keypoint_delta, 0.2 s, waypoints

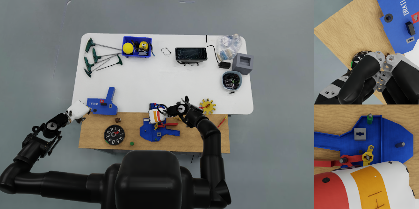R 2 1260 267, 1 94 -34, -100 0 -2, 16, tips -40 131 183, -44 171 202, -46 125 145, -65 132 133, -87 137 128. L -385 1119 277, 18 98 -11, 53 0 85, 22, tips 36 108 196, 39 166 208, 41 119 149, 61 124 139, 84 127 136. Camera 1306, 0 96 29, 100 0 0

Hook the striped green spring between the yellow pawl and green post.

R519463500511502498476502508t500497501i501504500l500500500 L500500500503500504498500496t500500500i500500500m500500500
